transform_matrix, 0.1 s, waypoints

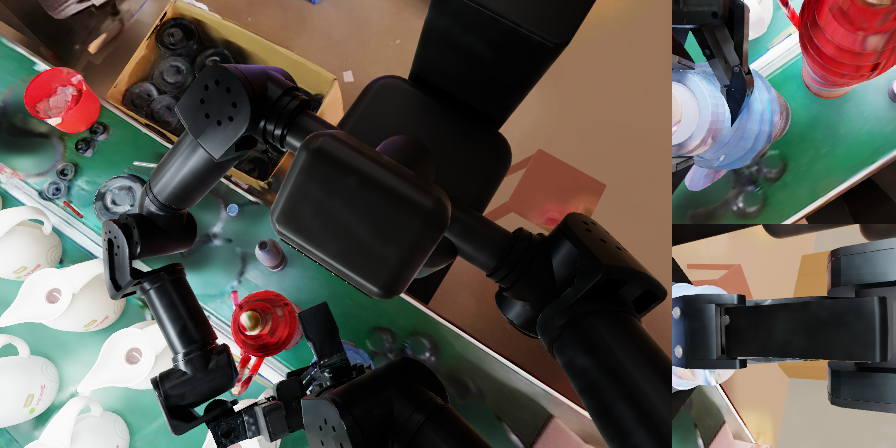R 259 96 326, -76 58 -29, 60 80 0, 58. L 258 93 367, 2 -1 -100, -82 56 -2, 64. Camera 192 37 1076, -22 -15 -96, -56 83 0
right matrix: -0.231 0.603 -0.764 0.259 0.173 0.798 0.578 0.096 0.958 0.001 -0.288 0.326; gripper: 0.058
left matrix: -0.565 -0.825 0.017 0.258 -0.825 0.565 -0.012 0.093 0.000 -0.021 -1.000 0.367; gripper: 0.064

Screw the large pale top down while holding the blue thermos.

right matrix: -0.233 0.601 -0.765 0.259 0.176 0.799 0.575 0.096 0.957 -0.001 -0.291 0.326; gripper: 0.018
left matrix: -0.702 -0.712 0.015 0.259 -0.712 0.701 -0.021 0.094 0.004 -0.025 -1.000 0.365; gripper: 0.024
